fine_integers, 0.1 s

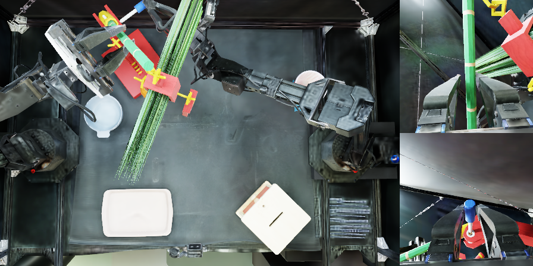R 341 112 320, 62 71 32, 26 20 -94, 16. L 202 128 470, 35 -90 28, -61 -44 -66, 21. Camera -6 4 1005, 6 -2 -100, 0 -100 2
34125,11168,31999,-12038,4050,-6781,1623,20233,12787,47044,9519,-14100,22014,2109

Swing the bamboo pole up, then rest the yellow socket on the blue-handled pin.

33310,11704,31790,-12142,3909,-6635,0,20223,12783,47032,9503,-14116,22008,1927
